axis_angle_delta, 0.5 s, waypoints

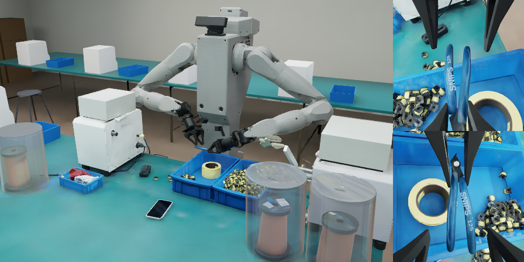R 300 12 184, 30 63 -72, 95 -14 27, 59. L 317 88 162, 7 -86 -51, -96 8 -27, 20. Camera 1926 870 923, -83 -44 -34, -47 88 0

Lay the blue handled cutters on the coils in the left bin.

right position: -1.3 -2.9 2.5; rotation: -0.81 0.26 -0.52 1.2; gripper: 6.0
left position: 1.4 5.8 -0.1; rotation: -0.07 0.25 0.97 17.2; gripper: 0.0
